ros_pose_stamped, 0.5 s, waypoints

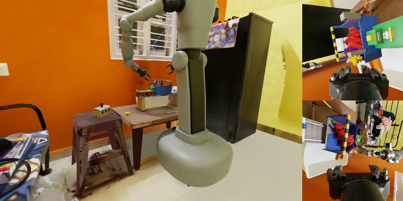R 473 -151 379, 4 85 -52, -13 52 84, 79. L 467 77 298, -4 -80 -59, 19 58 -79, 29. Camera -814 885 450, 81 -53 -25, -54 -84 1
right_pose: {position: {x: 0.4731, y: -0.1506, z: 0.3794}, orientation: {x: -0.046, y: 0.870, z: 0.488, w: 0.051}}
right_gripper: {position: 0.0786}
left_pose: {position: {x: 0.4669, y: 0.0772, z: 0.2983}, orientation: {x: 0.093, y: 0.888, z: -0.450, w: 0.025}}
left_gripper: {position: 0.0294}

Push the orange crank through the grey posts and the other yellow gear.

right_pose: {position: {x: 0.4228, y: -0.1478, z: 0.3714}, orientation: {x: -0.034, y: 0.896, z: 0.440, w: 0.047}}
right_gripper: {position: 0.0294}
left_pose: {position: {x: 0.4665, y: 0.0772, z: 0.2983}, orientation: {x: 0.093, y: 0.890, z: -0.446, w: 0.022}}
left_gripper: {position: 0.0306}
